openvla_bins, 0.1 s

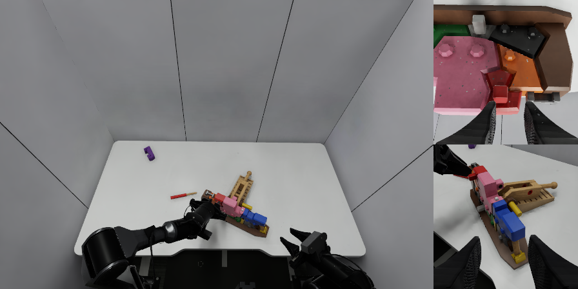R 238 303 737, -56 -27 78, 79 -45 41, 38. L -11 235 887, 30 -6 95, -90 -34 26, 22. Camera 970, 2 -63 -77

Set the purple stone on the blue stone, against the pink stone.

128 128 128 128 128 128 100 123 118 130 129 124 121 53
